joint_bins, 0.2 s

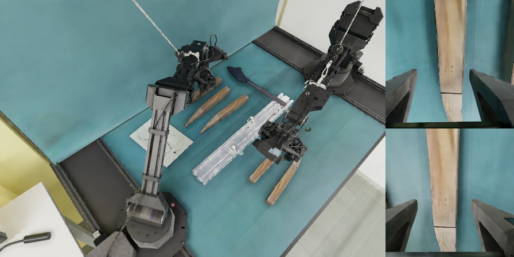R joints 10 33 -9 0 66 7, -88 11 39, 0 1 -100, 100 6 0, 48. L joints 34 44 -30 0 76 33, 306 17 41, 1 0 -100, -100 -1 -1, 47. Camera -211 496 792, 42 -37 -83, -66 -75 0

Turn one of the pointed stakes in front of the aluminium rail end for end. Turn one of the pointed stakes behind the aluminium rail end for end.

128 129 130 128 125 128 183 128 129 130 128 125 129 183
